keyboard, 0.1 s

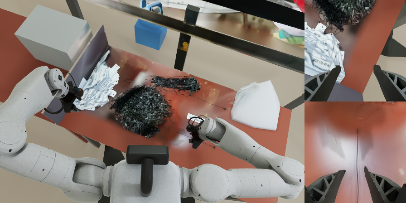R 229 1173 269, -23 97 8, 37 1 93, 39. L -336 980 383, 17 98 1, 6 0 -100, 60. Camera 1203, 1 93 38, 100 -2 0

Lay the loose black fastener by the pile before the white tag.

-
